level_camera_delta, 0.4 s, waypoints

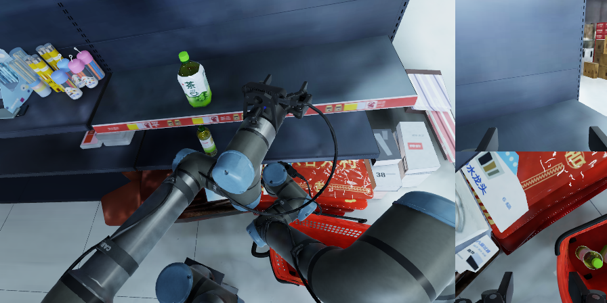R 13 1017 404, 4 98 18, 77 8 -63, 57. L 62 454 475, 45 12 88, 89 0 -46, 87. Camera 674, -17 83 53, 98 19 0

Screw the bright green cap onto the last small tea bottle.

R352484613519469490501 L500500500500500500501
